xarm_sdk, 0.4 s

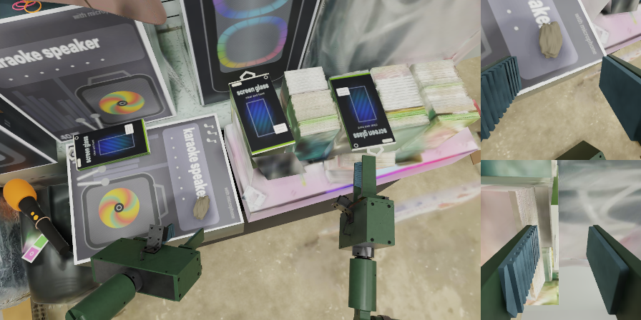R 663 -394 127, 92 -39 2, -1 1 100, 35. L 634 -35 81, 42 -48 -77, -41 -86 31, 58. Base. Camera 526 -115 713, 33 -9 -94, -26 -97 0
right.set_servo_cartesian([663.0, -394.0, 127.0, 89.0, 0.3, 67.2])
right.set_gripper_position(347)
left.set_servo_cartesian([633.9, -34.5, 81.5, 158.3, -34.1, -12.9])
left.set_gripper_position(570)
base.move(0.0, 0.0, 0.0)

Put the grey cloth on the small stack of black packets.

right.set_servo_cartesian([663.5, -393.2, 124.2, 89.6, 0.3, 67.2])
right.set_gripper_position(356)
left.set_servo_cartesian([642.8, -42.2, 77.0, 165.2, -37.0, -15.2])
left.set_gripper_position(589)
base.move(-0.1, -0.2, 0.0)
